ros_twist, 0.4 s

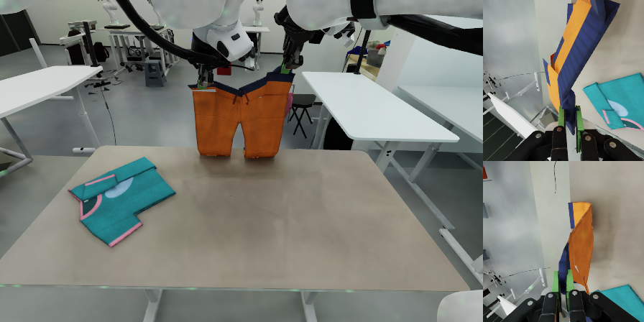R 580 -122 403, 50 8 -86, -86 -3 -50, 12. L 556 108 362, 50 26 -83, -84 -9 -53, 12. Camera -76 6 578, 79 -3 -61, -1 -100 3

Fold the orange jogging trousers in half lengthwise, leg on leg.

right_twist: {linear: {x: -0.100, y: -0.018, z: -0.090}, angular: {x: -0.02, y: 0.18, z: 0.07}}
right_gripper: {position: 0.000}
left_twist: {linear: {x: -0.106, y: -0.018, z: -0.087}, angular: {x: -0.01, y: 0.08, z: 0.06}}
left_gripper: {position: 0.000}
